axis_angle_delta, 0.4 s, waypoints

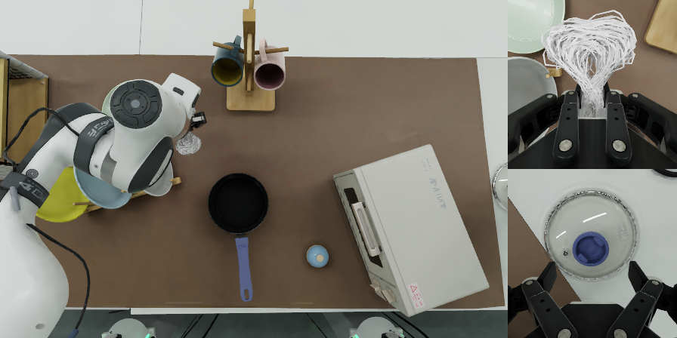R 490 -844 97, 0 0 -100, -42 -91 0, 87. L 641 177 157, 16 5 -99, 28 -96 0, 27. Camera 451 0 864, 12 -1 -99, 0 -100 1

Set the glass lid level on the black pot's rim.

right position: 0.0 0.0 0.0
left position: -14.9 -11.1 -1.7; rotation: -0.03 -0.06 1.00 6.7; gripper: 2.7
